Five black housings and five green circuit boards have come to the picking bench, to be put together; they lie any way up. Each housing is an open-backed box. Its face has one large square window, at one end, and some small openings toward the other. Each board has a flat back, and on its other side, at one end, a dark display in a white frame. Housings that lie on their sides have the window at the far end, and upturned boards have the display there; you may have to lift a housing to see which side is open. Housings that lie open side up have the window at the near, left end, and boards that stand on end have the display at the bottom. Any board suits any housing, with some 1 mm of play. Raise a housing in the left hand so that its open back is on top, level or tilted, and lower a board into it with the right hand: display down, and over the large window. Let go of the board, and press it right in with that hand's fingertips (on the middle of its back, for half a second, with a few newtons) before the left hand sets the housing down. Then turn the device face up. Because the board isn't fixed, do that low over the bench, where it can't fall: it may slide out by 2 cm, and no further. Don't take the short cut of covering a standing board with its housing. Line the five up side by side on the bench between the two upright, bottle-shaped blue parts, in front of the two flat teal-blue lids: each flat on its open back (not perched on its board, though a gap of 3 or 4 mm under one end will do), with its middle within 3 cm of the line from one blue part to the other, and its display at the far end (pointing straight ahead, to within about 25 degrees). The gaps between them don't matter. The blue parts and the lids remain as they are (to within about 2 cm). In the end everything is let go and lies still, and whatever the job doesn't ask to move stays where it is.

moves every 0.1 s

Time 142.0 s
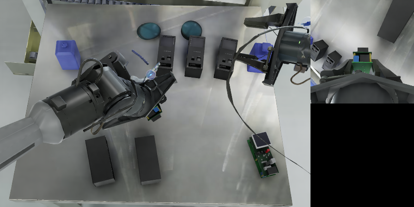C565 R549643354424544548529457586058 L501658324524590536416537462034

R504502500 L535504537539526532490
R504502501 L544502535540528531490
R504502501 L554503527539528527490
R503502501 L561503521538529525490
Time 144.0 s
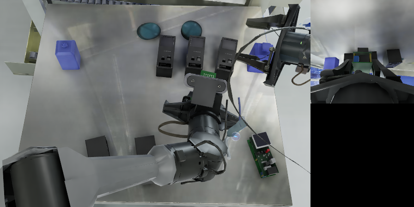C565 R550644354425545549530458585058 L530666331515564576402498521034

hold
L500502500499500500490
L500505499498499500490
L500511498496498500490
L500516497494498500490
L499522496492497501490
L499527496492497503490
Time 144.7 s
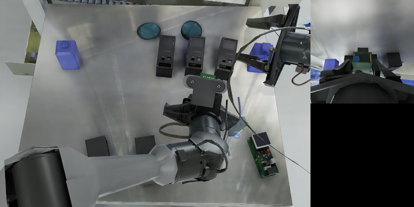C565 R550644354425545549530458585058 L531669330514567573402500519034

L499526498493498503490
L498524500494498503490
L498517501496499502490
L498512501497499501490
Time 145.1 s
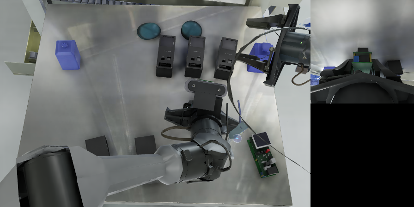C565 R550644354425545549530458585058 L531673329511570571402498518034

L498509501
L499509501
L499509501497500501521
L499509501497500501521
L499508501498500501518
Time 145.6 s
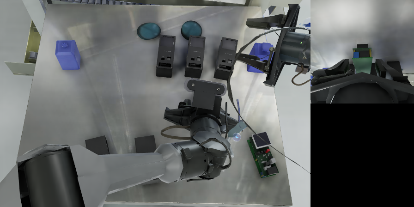C565 R550644354425545549530458585058 L530674330510571570401498517052

L500506499
L501504499
L501502499
hold
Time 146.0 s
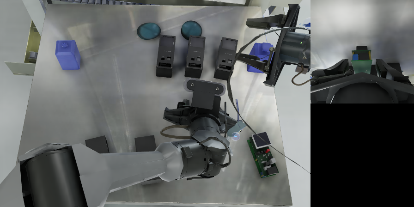C565 R550644354425545549530458585058 L530675330510571569401498517053

L499496497
L497490495500499501500
L498477490499499500500
L498464485
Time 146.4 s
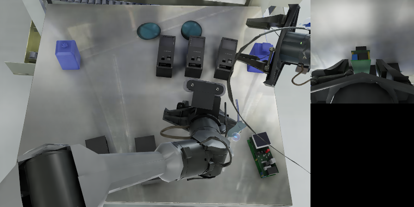C565 R550644354425545549530458585058 L530673329509572568401497516053

L497460482495502496500
L494464480491503493500
R492503494499495497500 L485480480482504483500
R485507488499491493500 L477493481475505475500
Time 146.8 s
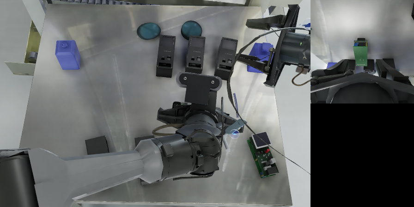C565 R550645353425546547528457586058 L526663322518579558402509518053

R469512474499482486500 L475493488476502462500
R455515463499475481500 L478484492481498453500
R450517454501470475500 L480467505493491449500
R451519450503467472500 L479454517503485448500
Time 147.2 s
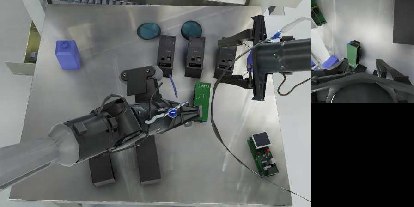C565 R536650341426563525492455589058 L513660321548576543414551506053

R458521451506467469505 L470447531514477453500
R464522453508467467505 L460445540521471457500
R471521459512467466505 L444449545526464467500
R477520466515467466500 L429454548528458476500
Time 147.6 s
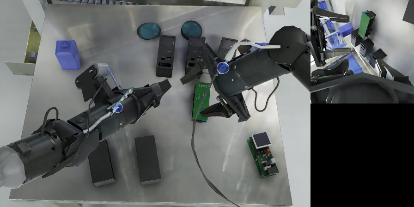C565 R523656325446584503442461572064 L501648329559545567440580498053

R480517474520468467500 L415464542525454487500
R481514481524468468500 L408472533523453495500
R478510486527468470500 L407484519517454504500
R474507490528468472500 L411492507513455511500
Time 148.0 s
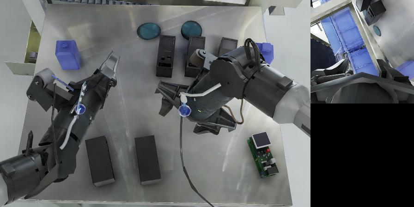C565 R515659314476597506409475534064 L476641337525526593448585490053

R467506491529468475500 L430499497507464514500
R461504491530468477500 L447503492503472516500
R460504488527473483500 L468502494502483513500
R460503486523477488500 L480500497503490510500
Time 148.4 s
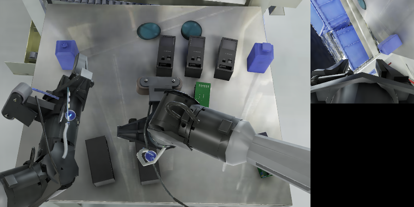C565 R504662305494597523400495496064 L463642335499526597444580478053

R472501494516486494500 L488499500503494507500
R484499505512492498500 L491498501503495506500
R492497512509497500500 L491498501503495506500
R494497514509498500500 L492498501504496506500
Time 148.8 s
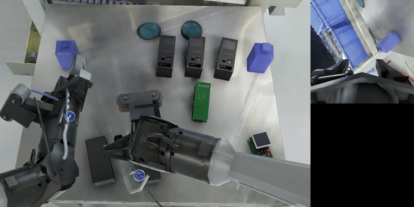C565 R500662302496596527401499488064 L461642335497525597443579477053

R494497514508498500500 L493498502503496505500
R495497514508497500500 L495500502502497504500
R495497512507497501500 L498500501501499503500
R496497509506498501500
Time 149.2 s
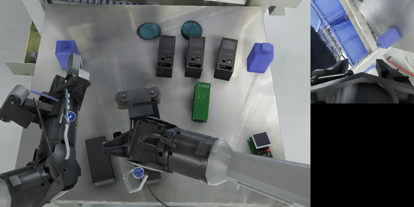C565 R499662304496595531401500487064 L460641335493523597441578477053

R497498506504499501500
R499500503
hold
hold
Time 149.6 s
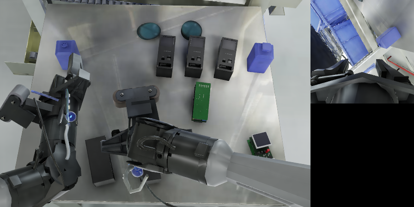C565 R498661305495594534401499487064 L460641335493523597441577477053

hold
hold
R499505501
R497509503500499501500
R496519506
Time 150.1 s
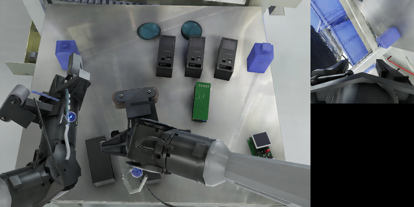C565 R498663305494594534401499486064 L460641335493523597441577477053

R496527508
R498530509
R500528510
R501522509
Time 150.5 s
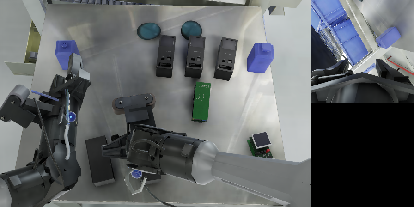C565 R497673307494594533401499484064 L460641335493523597441577477053

R502517508500502499500
R503510505
R503504504
R502500503500501501460
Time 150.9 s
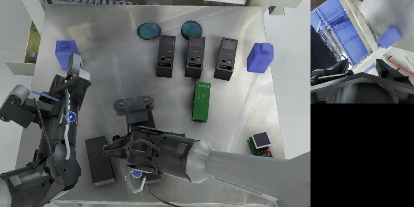C565 R497677308495594534401500485057 L460641335493523597441577477053

R502499503500501501460
R502499503500501500460
R502498502500501500460
R502498502500501500460
